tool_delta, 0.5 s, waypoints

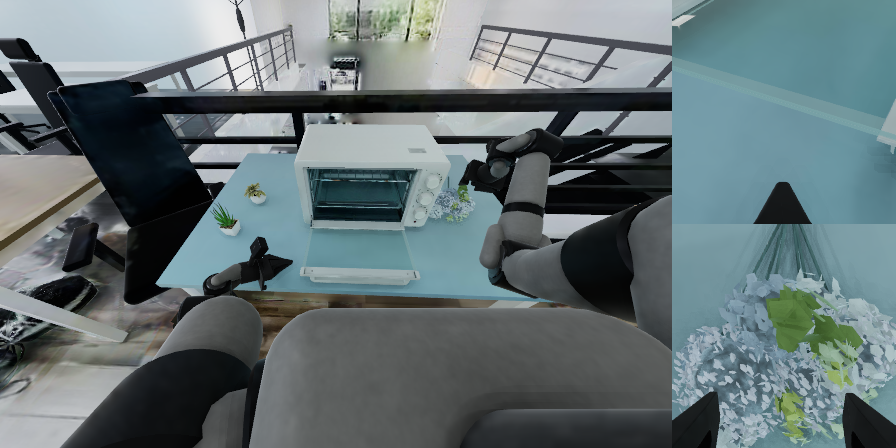R 443 406 553, 5 83 55, 92 17 -35, 49. L -146 516 322, 83 32 44, 47 0 -88, 0. Base. Camera 555, -1 73 68, 100 1 0

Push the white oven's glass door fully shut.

R500500500500500500499 L497504502499500500500 B500500500
